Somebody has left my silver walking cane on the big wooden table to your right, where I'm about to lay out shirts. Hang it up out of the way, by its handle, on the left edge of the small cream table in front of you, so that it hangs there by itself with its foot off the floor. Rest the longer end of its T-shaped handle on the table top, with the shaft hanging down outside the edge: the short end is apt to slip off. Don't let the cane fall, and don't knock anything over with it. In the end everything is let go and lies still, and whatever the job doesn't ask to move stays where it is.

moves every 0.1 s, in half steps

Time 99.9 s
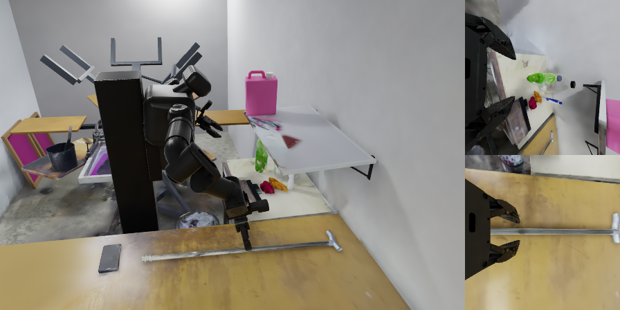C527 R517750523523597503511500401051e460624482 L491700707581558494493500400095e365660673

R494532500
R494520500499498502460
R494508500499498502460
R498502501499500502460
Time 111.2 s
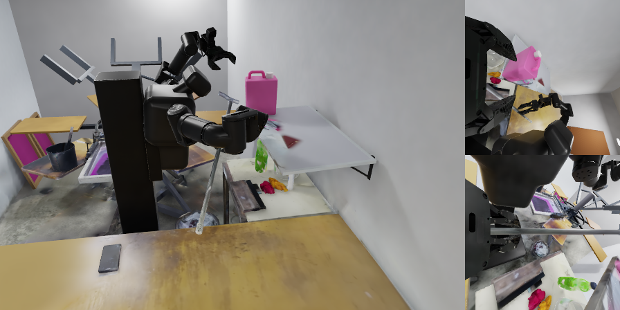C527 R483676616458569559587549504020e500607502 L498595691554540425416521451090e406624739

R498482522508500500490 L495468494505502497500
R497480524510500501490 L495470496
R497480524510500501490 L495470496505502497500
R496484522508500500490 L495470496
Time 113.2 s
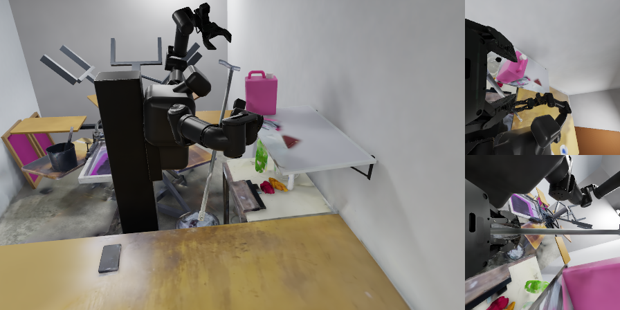C527 R483659635464547581589542516020e500610501 L492567684555548431416530454085e422600740

R499490516509502498490 L491472487503500497500
R499490516510502501490 L491472487503498497500
R501490517511502499490 L491472487
R499490516510502501490 L491472487504498499500
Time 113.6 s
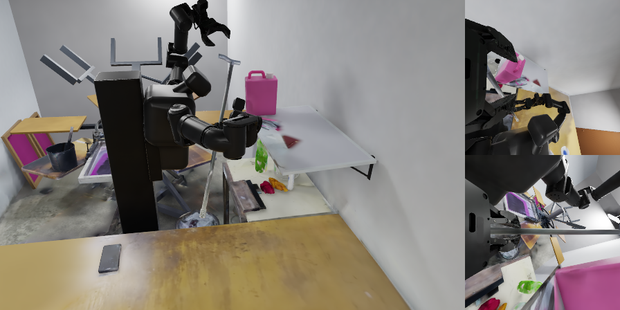C527 R483657639465541584590539518020e500612501 L491562682556549433417532454085e424595739

R497492516508502500490 L491472487
R499492516508502500490 L492472485504500499500
R499492516510502501490 L493472488e489468486
R500494515508502500490 L493476488502498499500e485470487
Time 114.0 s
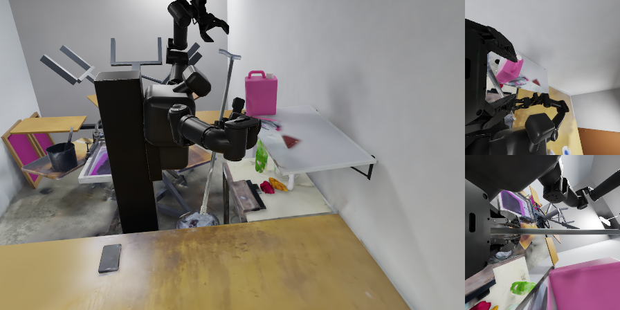C527 R483654642467535587591537520020e501614501 L489557679556551434417533455085e425589737

R498494514508502500490 L490472491
R497492516510502501490 L491474487502498499500
R497494516510504501490 L492476485502498501500
R497496516508504500490 L492474485502498501500
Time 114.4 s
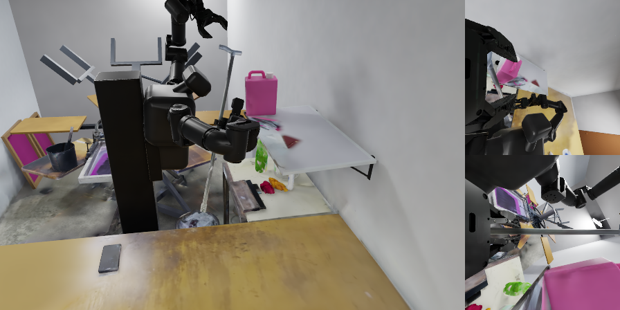C527 R483652645469529590591535520020e501616502 L487552676557551436418534454085e424584734

R497494516510502503490 L492474485502498499500e480468482
R497494518510502501490 L492474485502496499500e475468480
R499494516510502501490 L491472489
R498494514508502502490 L493476490502498499500
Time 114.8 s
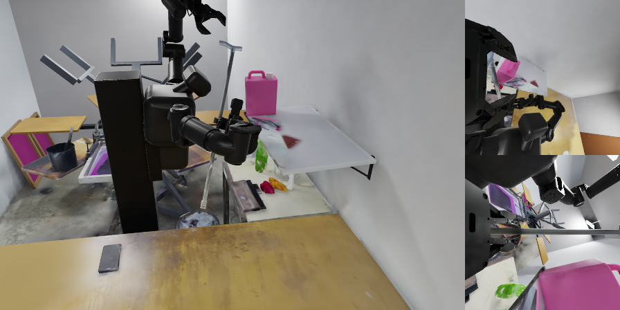C527 R483650648470523593592534521020e503618503 L486547673559552438419535453085e421578730

R498496514508502502490 L493478488
R500496515508502500490 L492478485502496501500e477472479
R499494516510504501490 L492476485e472470475
R499494516510504501490 L491472487502496499500
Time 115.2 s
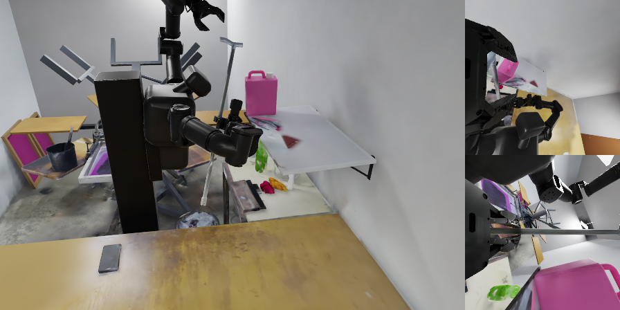C527 R483648651472517595592532522020e504621505 L485543670560553440420535452085e418573726

R498496514510502501490 L492474485501496498500
R500494515510504501490 L490476483501496498500
R499494516510504501490 L490476485e474474474
R497498512506502502490 L493482488502498501500e470480475
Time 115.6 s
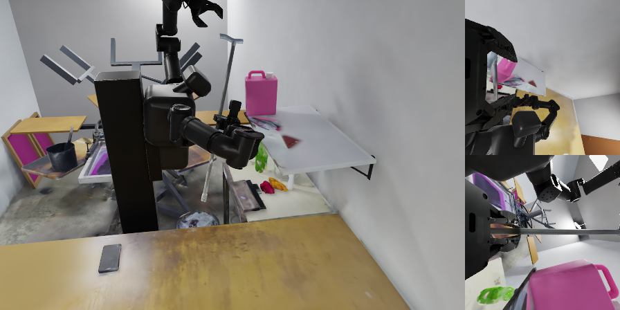C527 R483647654474510596593530522020e505624507 L483538667561553441421536451085e416568722

R499498512506502502490 L493480494501494498500
R500494515511504499490 L489478486501494498500
R500492515513504500490 L490476483
R498494514510504501490 L490478483502496501500
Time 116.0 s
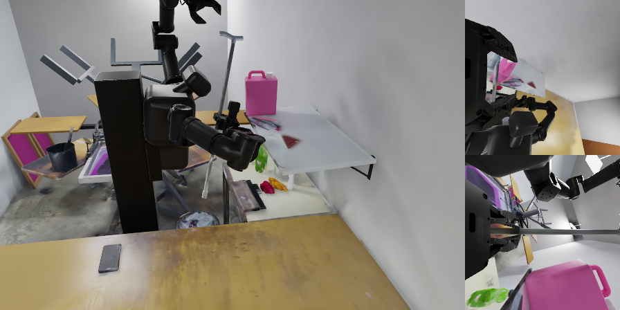C527 R483645657477504597594527521020e507627509 L481534664563553443423537449085e412564717

R499494516510504501490 L492478485500494500500e469478464
R497494516510504501490 L490478483e464478460
R498496514508504500490 L490476491501494498500
R496494513510504501490 L491478487502494499495
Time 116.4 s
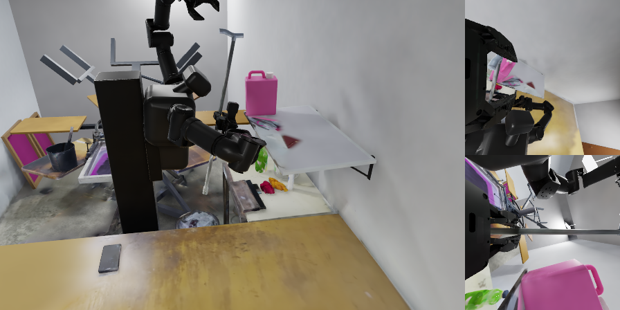C527 R484643659480497598595524520020e508631511 L480530661564554446424537446085e408560711

R498492514513504500490 L490480483502492499495
R497494516511504499490 L489480482501492498500
R499494516511506499490 L487480482501494498500e470486460
R497492516513506498490 L488480484501494498500e467486457
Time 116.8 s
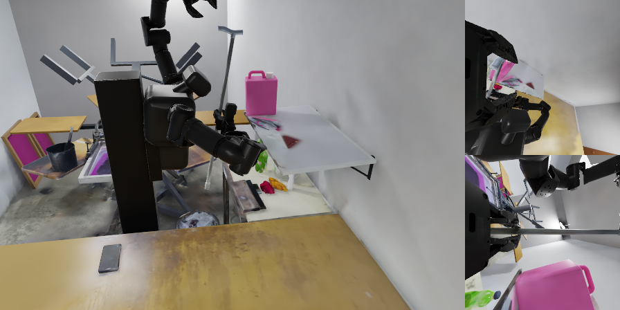C527 R484641663484489598596520518020e509636515 L477526656567554449426538444080e405556704

R498494514511504499490 L490480491501492496500
R500494515511506499490 L487482486501492496500
R501490517514508496490 L487484482502490499500
R498490520514508496490 L485484481502490499500e471490448
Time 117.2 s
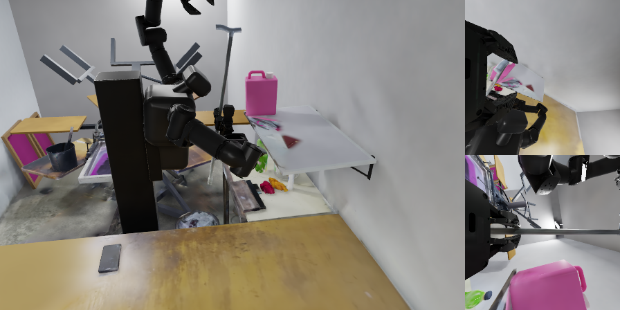C527 R484640666488482598598516515020e510641519 L475523653570554453430539440080e401554696

R498490520514508496490 L485486481502490499500e468492447
R498490514511506497490 L488486492501490496500
R501492519514508496490 L485492487503488497500
R503488524517514490490 L484496485502484499500
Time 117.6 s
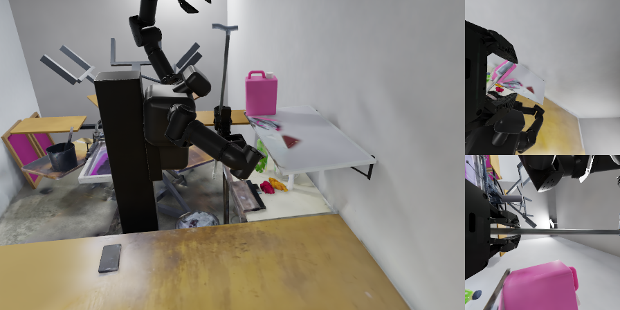C527 R485638669494473596599509509020e510647525 L472521650574554460436541435080e396553688

R502490528517514490490 L479498479504484499500
R499492518511506497490 L486498490502490499500e472504452
R501494519509508496490 L488506497504488499500e467508455
R506492523515514492490 L488508507504480499500
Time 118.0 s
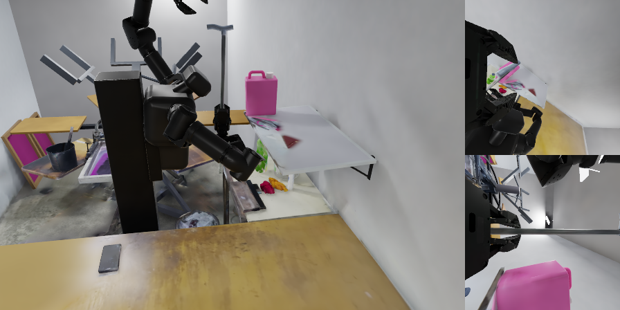C527 R486637674500465594600502501020e510654532 L470522648578555469442543431080e391553679

R502492528517516492490 L486516498504482501500
R500496521509510496490 L490512499504488501500
R501498519509510496490 L492514506503488503500e480508467
R508500523510514493490 L494522513501484504500e477510464
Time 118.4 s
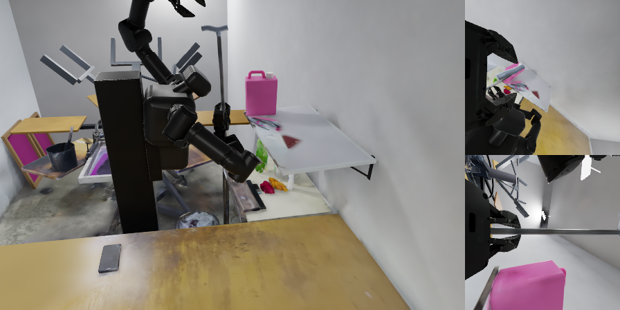C527 R488637678506458590600497491020e509660539 L468525648579557478448544427080e388554672

R504504528510514495490 L491526516501482504500
R505500526510514495490 L490524514501484504500
R503502524507512496490 L494522515503486505500
R505504520507512498490 L497522518500488506500
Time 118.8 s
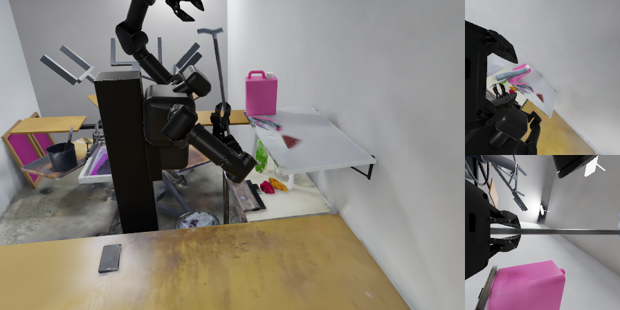C527 R489638683513452587598493481020e506665547 L466530651579560486454542422080e385556668

R503506520507512498490 L499524518500488506500
R502506521505510497490 L496524520500488506500e486510477
R503504520505510497490 L495524517500488506495e484510475
R505502518507510498490 L496522520501488504500
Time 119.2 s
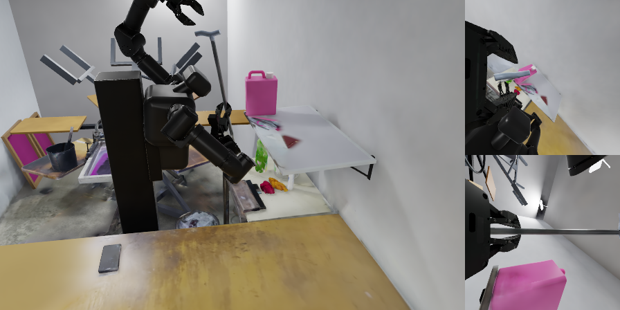C527 R491639687519449584596491473020e504668552 L466535654577564493459540418079e383557665

R500502513504506499490 L499514510499494502500
R500502508502506499490 L499510510499496504500
R502502509502506499490 L499514512499496504500
R501504511502506499490 L500516515501494504500
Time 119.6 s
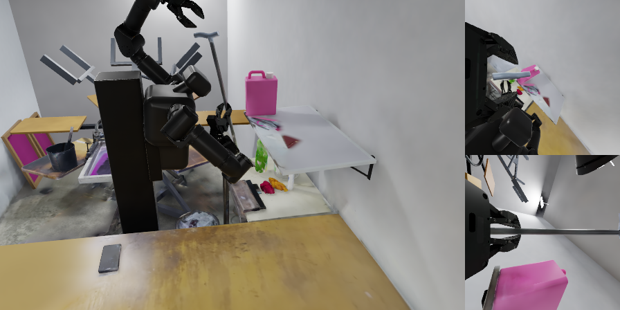C527 R491640689522448582595490469020e502670555 L466538657575566495460539417076e382558665

R499502510504506499490e480520513 L499514512501494504500e493506488
R499502510504506499490e480520513 L499512512501496504500
R500504508 L499512510499496504500
R500502506502504501490 L499510510
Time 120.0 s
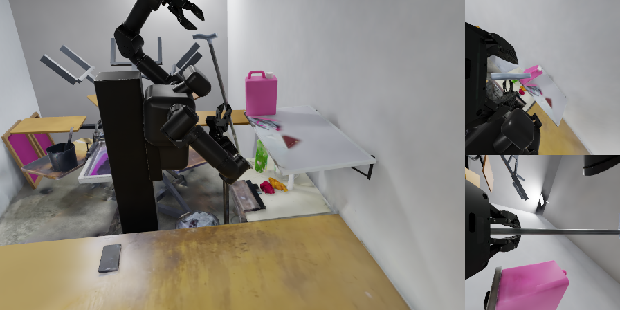C527 R492641691524446581593490466020e500673557 L466540659574568497462538416076e381559663

R500500506 L498510508499496502500
R500500506502504501490 L498508508
R500500506 L500508508499496502500
R498500506502504499490 L500508508
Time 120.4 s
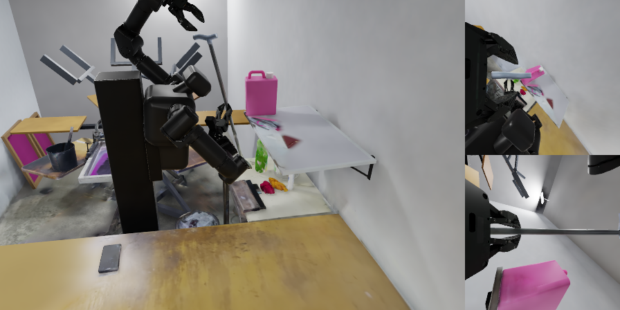C527 R492642692526446580592490463020e498674559 L466542660573569499463538415076e381559663

R499500504e484514506 L500508508501496502500
R498500506e482514505 L498506506
R501502504502504501490 L498508506499498502500
R498500506 L498508506499498504500
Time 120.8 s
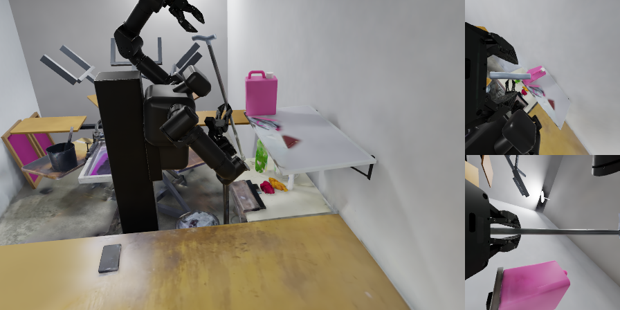C527 R493643693527445579592489461020e496676560 L466544661572570500464537415076e381559663

R498500506502504501490 L500508508
R501500504 L500508508499496502500
R498500506502502499490 L500508506e496502491
R499498504 L500506506
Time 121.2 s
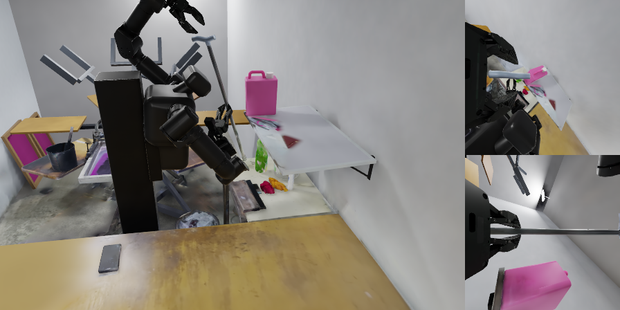C527 R493644694528445579591489460020e495676561 L466545662571571501465536414076e380559663

R498496501 L498502506
R498496499
R498496499
R496496499
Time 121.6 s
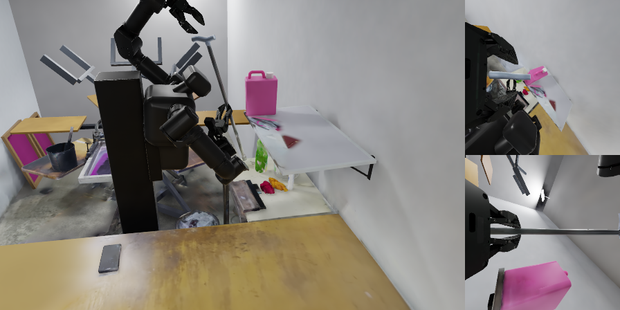C527 R493643694528444578591489460020e495676562 L466545663571571501465536414076e380560662

R498496499
hold
Re492506500
Re492506498
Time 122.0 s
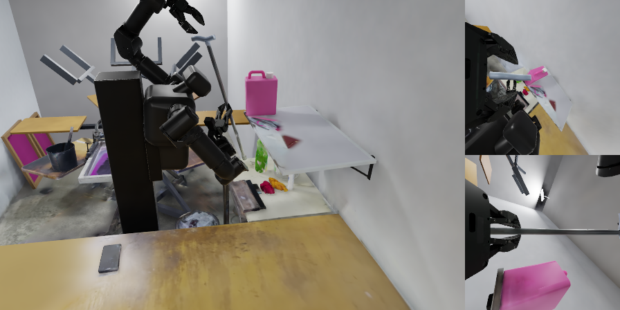C527 R493643694528444578591489459020e495677562 L466545663571571501465536414076e380560662

hold
hold
hold
L510524509504498509489
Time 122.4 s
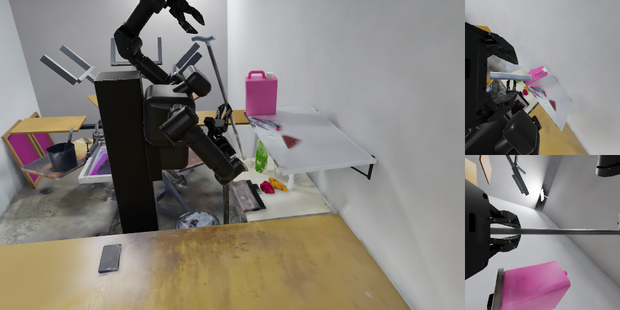C527 R493643694528444578591489459020e494677562 L466546663570571501465536414075e380560663

L517544520506498516489
L517542520506498514491
L515536515503498511490
L512532508504498509493
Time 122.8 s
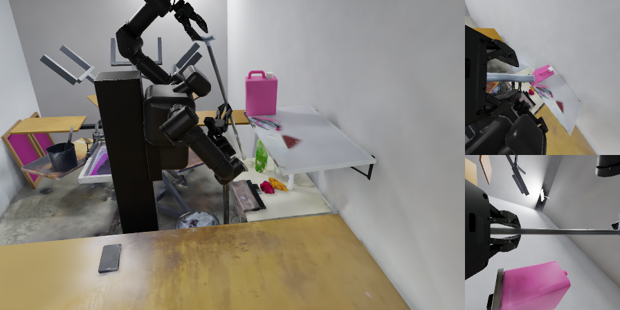C527 R493643694528444578591489459020e494677562 L469554667563577505463536414062e381559664

L513528506504496509495
L509522505504498507500
L507514504503498505500
L506512502501498504500
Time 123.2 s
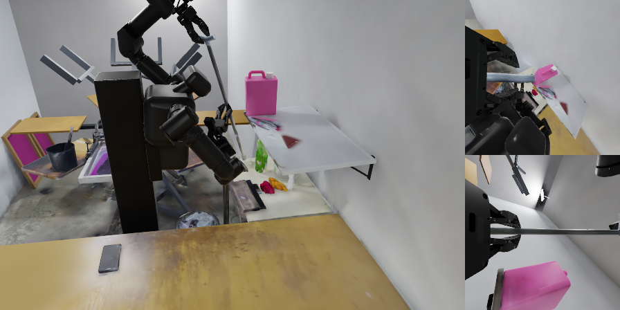C527 R493643694528444578591489459020e494677562 L470558668560580507463536414059e382559664

L506512502
L508512502503498505500
L506510502
L506510502
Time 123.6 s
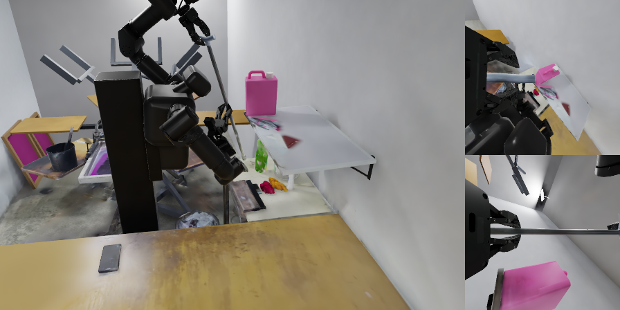C527 R493643694528444578591489459020e494677562 L471560668558581509463536414059e382558663

L506510502503500503500
L504508501
L504504499501500502460
L502502499499500502460
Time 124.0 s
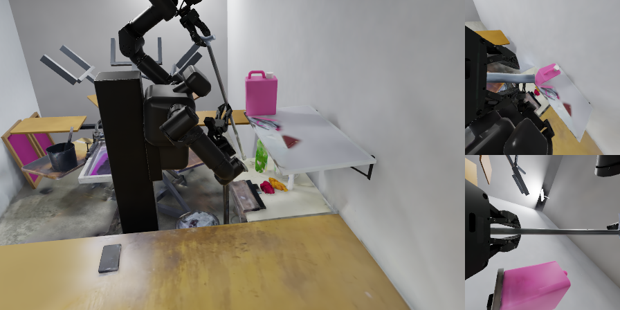C527 R493643694528444578591489459020e494677562 L472561668557582509462536415042e382558664

L502500499499500502460
L502500501502498501467
L502500501502498501479
L500500500500500500480
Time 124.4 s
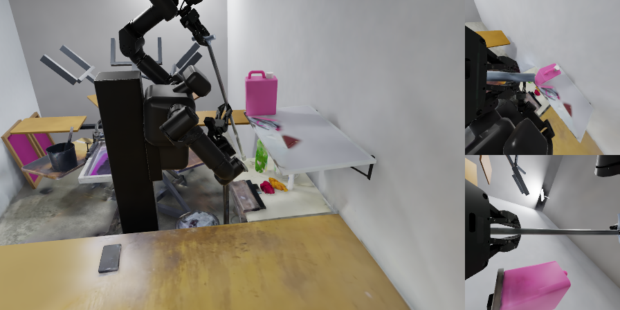C527 R493643694528444578591489459020e494677562 L472561668556582510462536415020e383558663

L500500500500500500480
L500500500500500500480
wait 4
R500500500500502500526
R500500500500502500526
R500502500499500502522
R502508501498500501510
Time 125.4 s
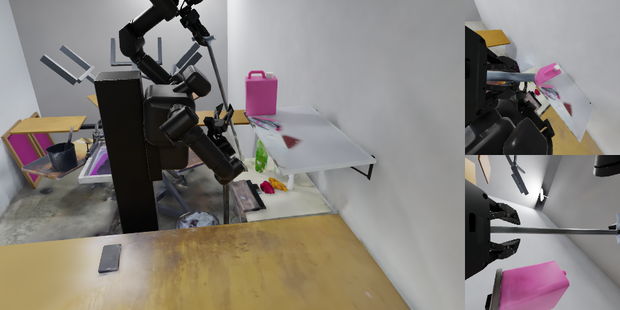C527 R493642694528444577591490459043e494677562 L472561668556582509462535414020e383558663

R500506500
R499506502
hold
hold
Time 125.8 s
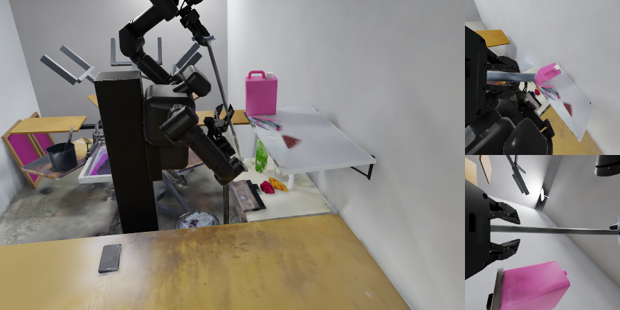C527 R493643694529444578591489459044e494677562 L472561668556582509462535414020e383558663

R498506493500500500535
R495510488500500500535
R494510484500500500527
R494508486500500500511
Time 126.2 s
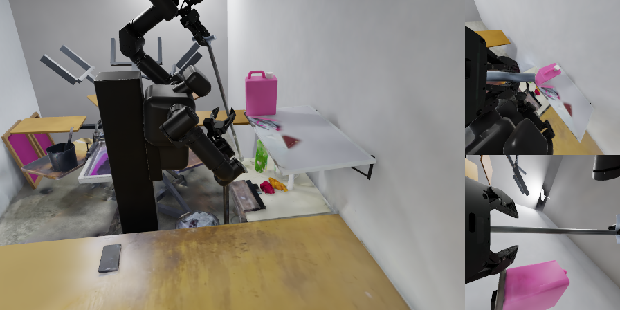C527 R492644692529444578591489459078e494678560 L472561668556582509462536414020e383558663

R496508486
R497508489
R497508489
R496506491
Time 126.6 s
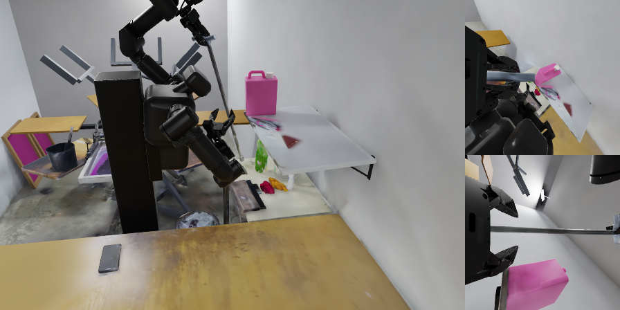C527 R491646690529444578591489459079e493678558 L472561668556582509462536414020e383558663

R496506491e488508490
R498504491e488510490
R500504492
R498502491
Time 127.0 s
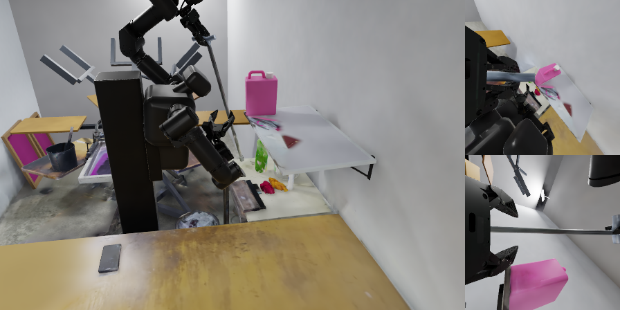C527 R490647689529445578591489459079e492679556 L472561668556582509462536414020e383558663

R498502491
R498504491
R498506491
R496506491
